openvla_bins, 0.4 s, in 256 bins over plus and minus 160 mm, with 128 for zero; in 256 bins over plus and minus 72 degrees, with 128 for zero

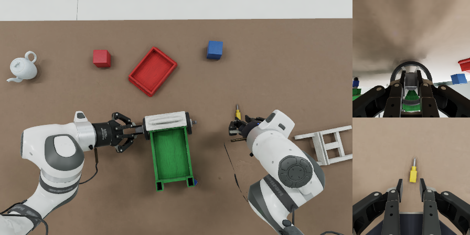R 223 8 814, -7 -31 95, 99 -15 2, 32. L -132 43 832, 76 -7 65, -13 -99 4, 21. Camera 873, 0 -12 -99

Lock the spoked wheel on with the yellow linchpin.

127 128 127 127 127 128 94 128 128 128 128 128 128 1
